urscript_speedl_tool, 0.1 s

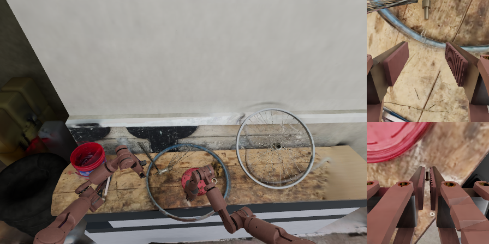R 63 1171 495, -6 99 9, 53 11 -84, 6. L -219 1062 608, 17 97 19, 42 11 -90, 45. Camera 1190, 2 71 70, 100 -3 0

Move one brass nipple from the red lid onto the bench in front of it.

speedl(in_tool([0.002, 0.017, 0.024, -0.06, -0.04, 0.02]), a=5) # right
rq_move(193) # right
speedl(in_tool([0.000, 0.000, 0.000, 0.00, 0.00, 0.00]), a=5) # left
rq_move(111) # left
